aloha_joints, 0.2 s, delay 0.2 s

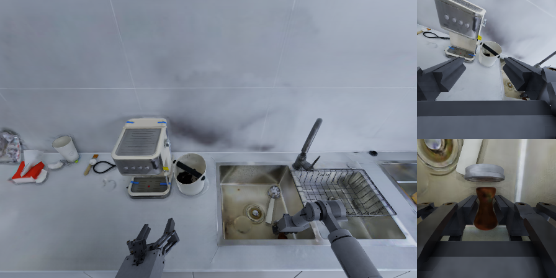R joints 102 -96 -74 -72 -1 70 4, 492 -340 40, 21 0 -98, 0 -100 0, 28. L joints 111 107 -20 -104 88 80 -92, 363 146 408, 91 -6 -40, 7 -95 31, 66. Torso joints 34. Base. Camera 105 2 992, 73 0 -68, 0 -100 0
[1.938, 1.869, -0.343, -1.814, 1.541, 1.401, -1.610, 0.89, 1.782, -1.668, -1.294, -1.265, -0.014, 1.226, 0.066, 0.38, 0.034, 0.000, 0.000, 0.000]

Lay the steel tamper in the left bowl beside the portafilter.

[1.938, 1.869, -0.343, -1.814, 1.541, 1.401, -1.610, 0.89, 1.789, -1.665, -1.296, -1.208, -0.013, 1.180, 0.067, 0.00, 0.034, 0.000, 0.000, 0.000]
